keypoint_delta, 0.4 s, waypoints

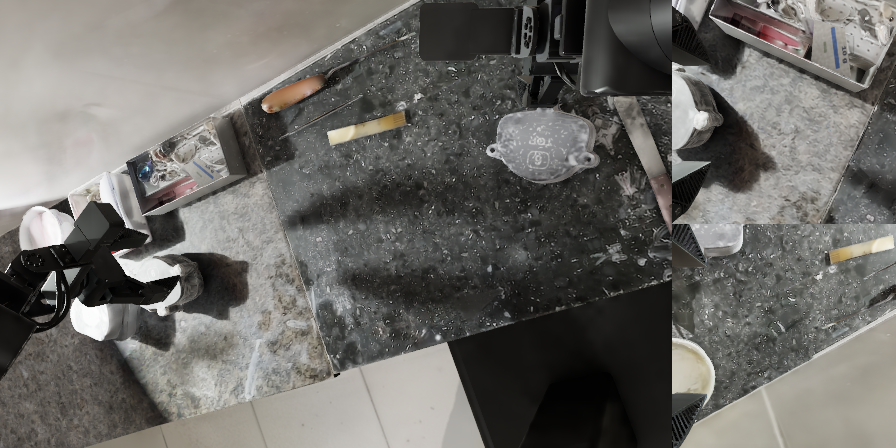R -124 712 164, -34 91 25, 10 -22 97, 103. L -697 739 -136, 0 100 0, 72 0 -69, 84. Camera 851, -46 89 -8, 89 46 0

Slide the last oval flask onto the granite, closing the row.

R472509497549509479432498460 L500500500504500497497500503
